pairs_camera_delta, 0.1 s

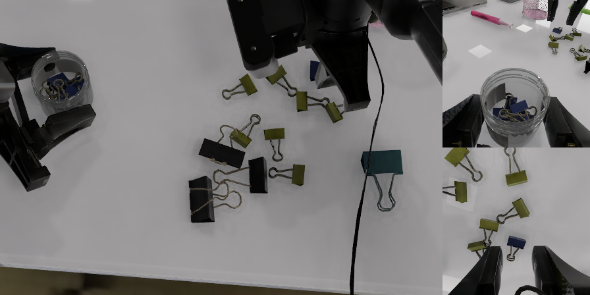R 94 -86 903, -4 34 94, -23 -92 32, 26. L -149 -54 888, 76 -29 57, 52 81 -28, 50. Camera 853, 5 -33 -94

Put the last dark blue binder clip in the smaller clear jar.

R: position x=+0 y=+5 z=+19 rotation rx=-0.1 ry=+0.0 rz=-0.1 grip=+1 | L: position x=+0 y=+0 z=+0 rotation rx=-0.1 ry=+0.0 rz=+0.0 grip=-6
